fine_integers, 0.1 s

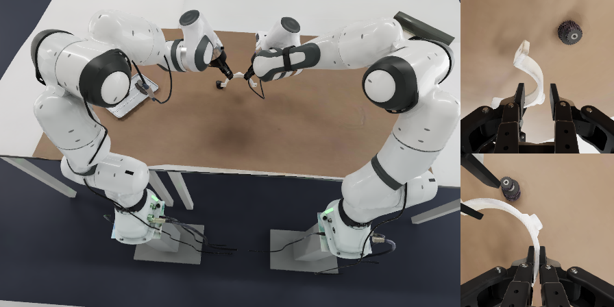R 541 2 93, 19 36 -91, 86 -51 -2, 7. L 525 84 118, 22 -34 -91, 83 56 -1, 32. Camera -285 29 969, 45 2 -89, 6 -100 1
54106,201,9307,-24987,-14258,-5147,726,52455,8392,11755,12963,24419,-2867,3200

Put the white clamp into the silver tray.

54009,-72,9109,-25322,-14382,-4949,33,52525,8379,12139,12843,24438,-2673,3182
